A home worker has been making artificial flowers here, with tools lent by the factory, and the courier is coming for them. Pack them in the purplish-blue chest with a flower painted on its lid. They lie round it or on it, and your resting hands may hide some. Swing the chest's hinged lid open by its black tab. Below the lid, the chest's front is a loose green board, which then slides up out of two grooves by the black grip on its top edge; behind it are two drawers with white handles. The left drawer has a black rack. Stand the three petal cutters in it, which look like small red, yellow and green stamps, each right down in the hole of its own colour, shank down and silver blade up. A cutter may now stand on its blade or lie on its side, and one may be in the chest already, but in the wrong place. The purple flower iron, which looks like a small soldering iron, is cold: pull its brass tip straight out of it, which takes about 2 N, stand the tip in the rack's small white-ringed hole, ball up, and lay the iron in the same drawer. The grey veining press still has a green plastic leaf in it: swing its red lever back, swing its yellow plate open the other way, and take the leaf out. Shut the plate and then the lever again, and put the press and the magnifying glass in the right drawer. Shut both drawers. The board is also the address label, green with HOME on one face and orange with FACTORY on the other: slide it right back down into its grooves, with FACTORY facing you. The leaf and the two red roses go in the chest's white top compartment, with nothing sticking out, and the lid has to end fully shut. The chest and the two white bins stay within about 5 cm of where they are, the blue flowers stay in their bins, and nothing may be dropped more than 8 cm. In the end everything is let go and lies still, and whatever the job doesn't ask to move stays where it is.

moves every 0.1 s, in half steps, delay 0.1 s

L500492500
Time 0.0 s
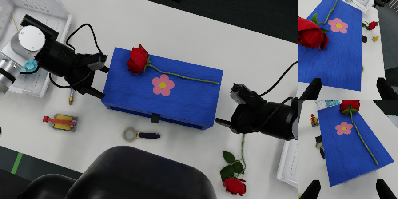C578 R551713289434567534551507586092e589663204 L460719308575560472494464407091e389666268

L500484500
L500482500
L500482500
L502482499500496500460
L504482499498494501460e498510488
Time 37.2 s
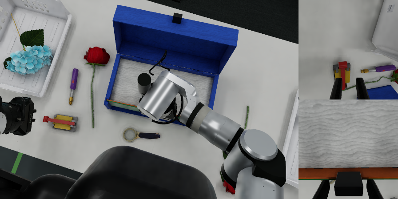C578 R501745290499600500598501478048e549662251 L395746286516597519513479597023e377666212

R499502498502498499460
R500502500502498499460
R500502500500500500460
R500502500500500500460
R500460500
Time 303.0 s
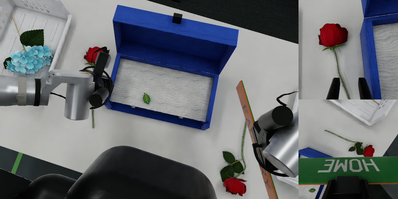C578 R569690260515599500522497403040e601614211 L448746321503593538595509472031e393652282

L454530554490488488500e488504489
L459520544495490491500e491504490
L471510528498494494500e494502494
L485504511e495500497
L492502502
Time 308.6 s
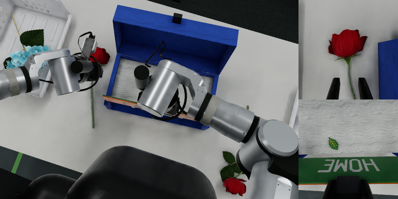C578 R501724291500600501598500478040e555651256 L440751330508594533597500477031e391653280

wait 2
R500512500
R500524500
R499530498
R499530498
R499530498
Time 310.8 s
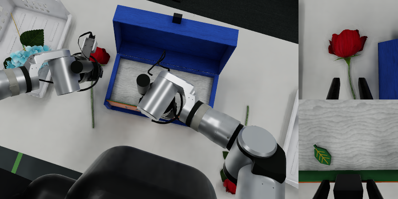C578 R501745291500600501598500479061e550659253 L440751330508594533597500477031e391653280

hold
R500486500
R500472500
R501464502
R502464499
R506468492500500500468
R507472487500500500468
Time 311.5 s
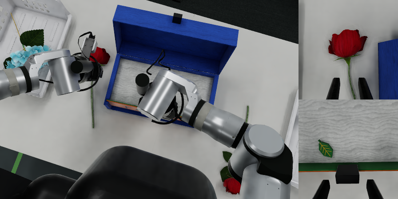C578 R502738289500600500598500479049e553657253 L440751330508594533597500477031e391653280

R512466473500500500481
R517456461
R522454455
R524456455
R515474474
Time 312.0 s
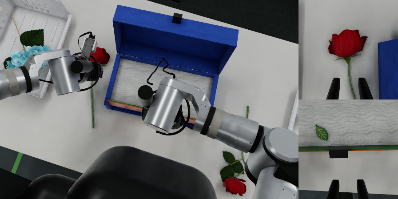C578 R506728279501600500598500479030e561654252 L440751330508594533597500477031e391653280

R506492494
hold
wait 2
R504502501e504500499
R520514498496498501500e513500494
R543530491492494500500e525498486
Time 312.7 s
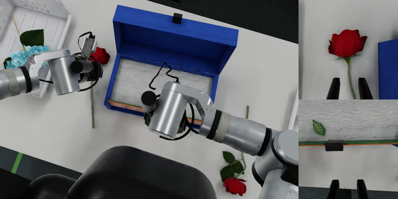C578 R507728278500600499598500480030e566653250 L440751330508594533597500477031e391653280

R569546485487494500500e535498478
R588556481485494500500e543496472
R605562475485494500500e550494465
R620562468485496500500e554490460
R633560462488496502500e555488455
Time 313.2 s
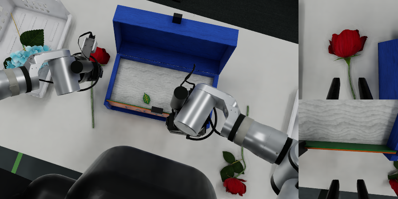C578 R529741272498599487599501488030e575652243 L440751330508594533597500477031e391653280

R642558457490496503500e556484451
R646552452492498500500e553482450
R644542452e546482452
R637534450497500499500e542480453
R627526451e535480458
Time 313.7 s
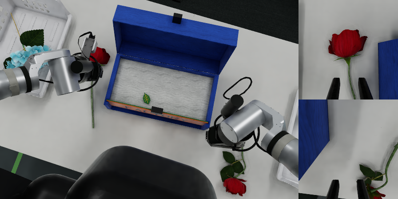C578 R563754261496598482600503493030e587648232 L440751330508594533597500477031e391653280

R608518457501500496500e528482464
R582510468e519486473
R548506479e512492484
R522502491e505498494
R506500498
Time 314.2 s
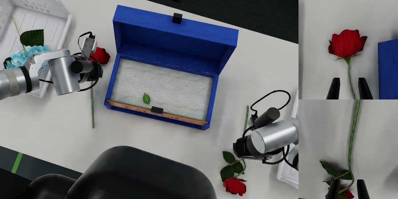C578 R581756255498598483600501493030e592645226 L440751330508594533597500477031e391653280

hold
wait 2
R501512502
R499524503
R494532502
R494532502
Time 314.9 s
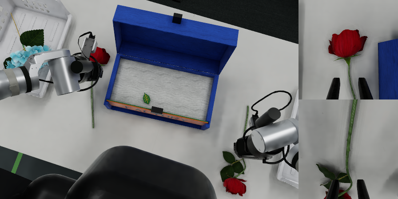C578 R581760255498599483600500493030e591647226 L440751330508594533597500477031e391653280

R496520501
R496520499
R496526501
R494526502
R494524502
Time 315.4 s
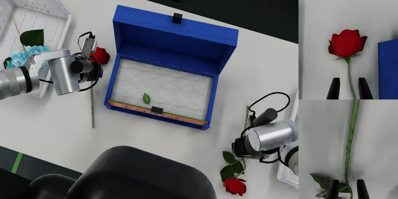C578 R581766255498598483600500493030e588652228 L440751330508594533597500477031e391653280

R494524502
R494516500500500500470
R494506500500500500470
R498502501500500500484
R498502501500498500495
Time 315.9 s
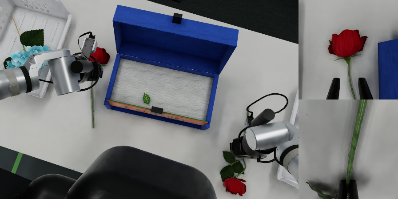C578 R581769256499598483600500493005e587653228 L440751330508594533597500477031e391653280

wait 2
R498476501
R498450501
R506436505
R509436503
R506444505501502497496
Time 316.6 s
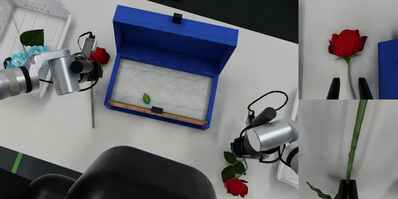C578 R580758255498598482600501494004e591647227 L440751330508594533597500477031e391653280

R502450506501504497496
R493458511502508499496
R488464516502512499496
R467454529500522500496
R451444538500532500496
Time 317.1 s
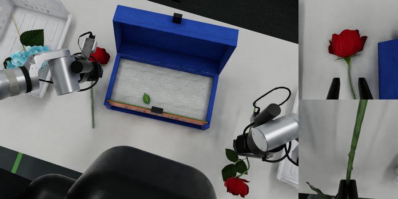C578 R576747257497598482598499482004e594640226 L440751330508594533597500477031e391653280

R444440547503534501496
R444440543503534501496
R444440543503534501496
R444440543502534499496
R444440543502534499496
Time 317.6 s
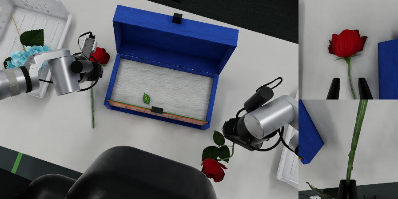C578 R562733267492598484587499450004e593634231 L440751330508594533597500477031e391653280

R440440544503534501496
R442440543503534501496
R442440543503532501496
R440440542503532501496
R440440542502534499496
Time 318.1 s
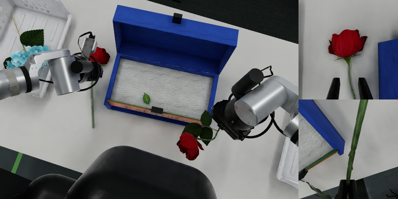C578 R548718277487598488565500424004e590630236 L440751330508594533597500477031e391653280

R464464526500518500496
R487486511
hold
hold
hold
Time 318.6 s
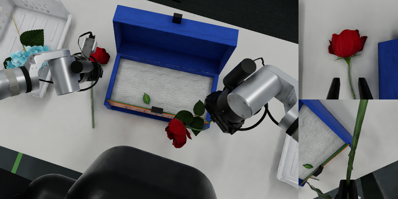C578 R543714280486598489559500419004e588629239 L440751330508594533597500477031e391653280

R495500506500502500496e499502503
R488508516502510499496e490508509
R475518529502520499496e481516521
R464528539502528499496e472524530
R453536544499534498496e461530537
R442542550499540498496e450536541
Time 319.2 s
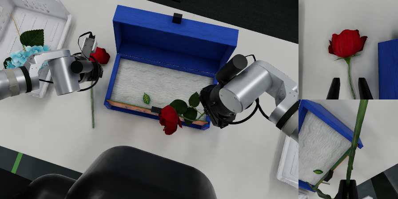C578 R537719288485599493540500408004e582633244 L440751330508594533597500477031e391653280

R433546553502544499496e444538541
R424546551500544500496e437540541
R420548546500546500496e430540539
R416546541501546502496e431538532
R418542534501542502496e431536526
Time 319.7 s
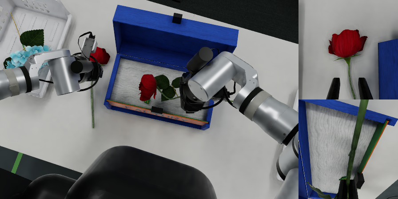C578 R519730302485599501496500400004e567642253 L440751330508594533597500477031e391653280

R423538528501538502496e431532522
R429532520499534503496e438526517
R440526515499528503496e447520512
R454518513501520502496e461516508
R473510507501510502496e476508503
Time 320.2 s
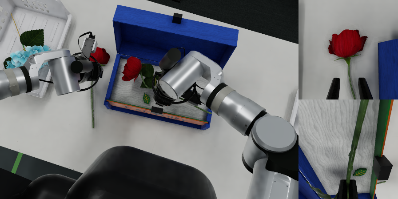C578 R503737308484599505467500406004e554648258 L440751330508594533597500477031e391653280

R488504502e492504500
hold
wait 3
R500504500
R500506500
R500508500
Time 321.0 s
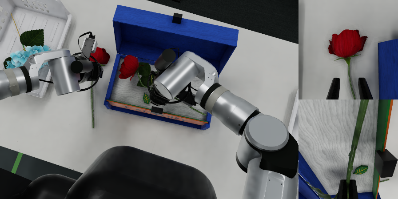C578 R502738308483598506465500406004e551649258 L440751330508594533597500477031e391653280

R500512500
R500520500
R500528500
R499532498
R499532496
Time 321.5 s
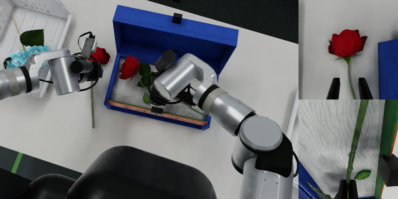C578 R502743308483598506465500406004e549652257 L440751330508594533597500477031e391653280

R499532496
R499530498
R499528498
R497520497
R497510497500500500520
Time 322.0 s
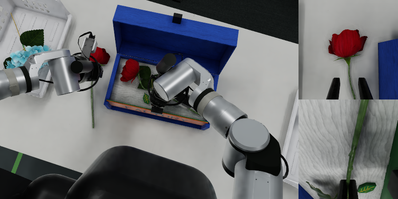C578 R502750308483598506465500406004e545655256 L440751330508594533597500477031e391653280

R499504498500500500520
R502502499500500500514
hold
hold
hold
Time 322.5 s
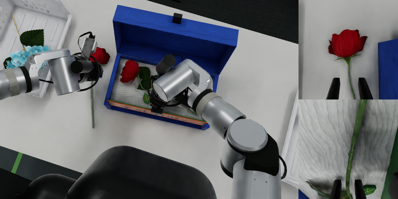C578 R502750308483598506465500406023e546655256 L440751330508594533597500477031e391653280

hold
R500456500
R500410500
R505430509
R507474510
R503498501
hold
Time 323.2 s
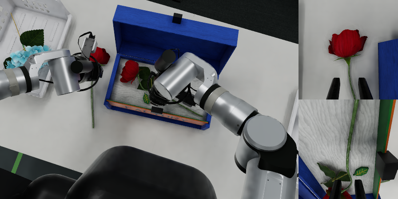C578 R502739308483598506466500406023e553650257 L440751330508594533597500477031e391653280

hold
R506498498498504501500e506500498
R520496491494516502500e522506491
R543494484487534506500e543514478
R571494478482550510500e564520463
R598490473482562508500e579522450
R624484469480570504500e589522436
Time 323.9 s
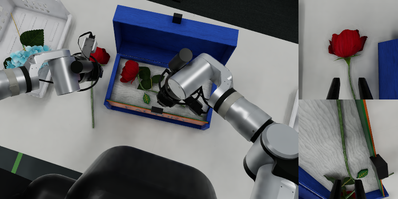C578 R514737304479598501436487424023e563653250 L440751330508594533597500477031e391653280

R648478464480576502500e591518423
R670472459482580497500e592510412
R686464450484582490500e588500407
R689458440487578485500e581490405
R681452437492570482500e569482407
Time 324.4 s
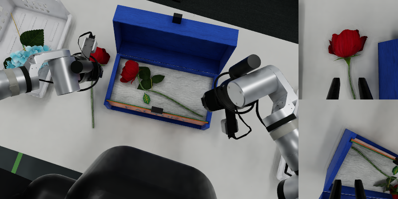C578 R556727293484599500402485488023e583654232 L440751330508594533597500477031e391653280

R664450436493562479500e558476417
R636452440496552480500e543474432
R602460451497538484500e530478449
R561474468499522490500e518486469
R524490488499508496500e507494487
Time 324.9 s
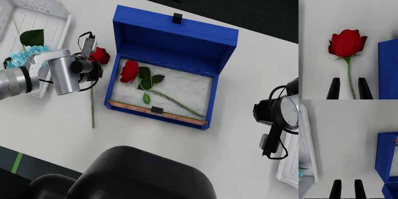C578 R587716281499600500404499528023e594649216 L440751330508594533597500477031e391653280

R505498496
hold
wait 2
L500512500
L500524500
L501530497
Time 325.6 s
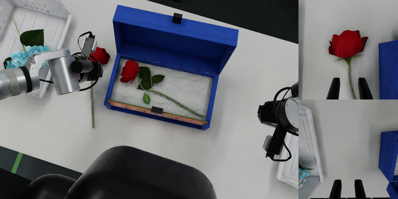C578 R587716280500600500404500529023e595649215 L440752331508594534597500478031e392654280

L500532494
L501534496
L501534496
L501534496
L500526494
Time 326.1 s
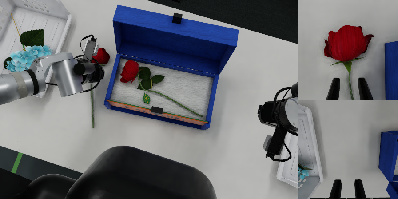C578 R587716280500600500404500529023e595649215 L440760331508594534597500478031e396659279

L500526494
L501528496
L501528496
L503528495
L501528496
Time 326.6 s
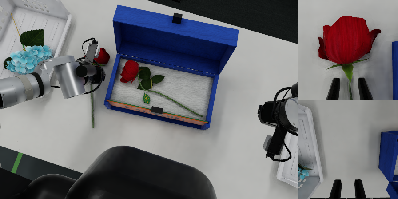C578 R587716280500600500404500529023e595649215 L440766331508594534597500478031e399662278

L500518494498502501469
L500508494498502501469
L501502497500500500483
hold
L503502497
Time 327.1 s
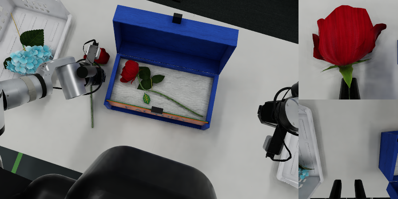C578 R587716280500600500404500529023e595649215 L440768331508594534597500477003e400663278

L503502495
L501476497
L499452498
L497438505
L501432510
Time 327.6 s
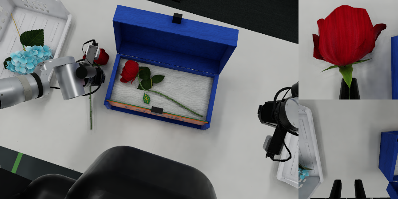C578 R587716280500600500404500529023e595649215 L440761329507594532597501477003e396659279

L505438509502502499498
L504444507
L507452502501508497498
L510456497501512497498
L517440486502522499498
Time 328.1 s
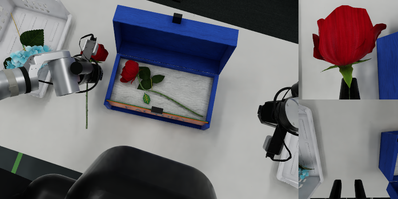C578 R587716280500600500404500529023e595649215 L441749328510594532596500471003e390650280

L523426474502532499498
L522422470502536499498
L518426465502536499498
L519424467502536499498
L521424466502536499498
